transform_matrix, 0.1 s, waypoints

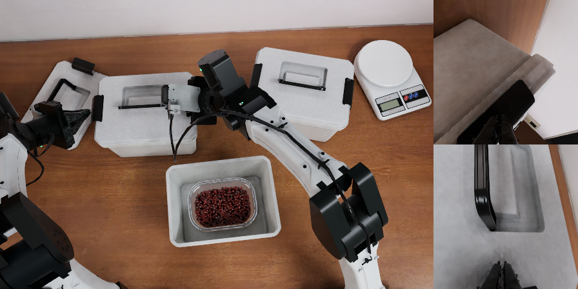R 458 129 161, 34 69 -64, 91 -6 42, 0. L 446 357 147, 61 -56 -56, 69 3 72, 0. Camera 82 26 913, 33 3 -94, -3 -100 -4
right matrix: -0.244 0.907 0.342 0.458 0.723 -0.065 0.688 0.129 0.646 0.415 -0.640 0.161; gripper: 0.000
left matrix: 0.386 0.693 0.609 0.446 0.826 0.034 -0.563 0.357 -0.410 0.720 -0.560 0.147; gripper: 0.000

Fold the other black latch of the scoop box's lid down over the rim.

right matrix: -0.231 0.915 0.331 0.457 0.735 -0.059 0.676 0.133 0.638 0.399 -0.658 0.153
left matrix: 0.362 0.730 0.580 0.443 0.821 0.045 -0.569 0.342 -0.442 0.682 -0.583 0.125
